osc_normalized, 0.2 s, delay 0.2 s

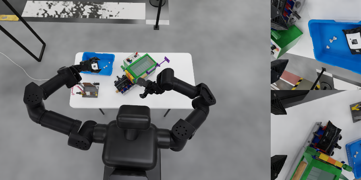R 375 -55 225, 23 34 -91, 94 -33 11, 92. L 561 315 264, 53 -47 -71, 83 15 53, 70. Camera -40 -22 1294, 36 2 -93, 6 -100 0

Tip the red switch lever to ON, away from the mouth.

[0.003, -0.185, 0.022, 0.067, 0.017, -0.211, -0.70, 0.000, 0.000, 0.000, 0.000, 0.000, 0.000, -0.30]
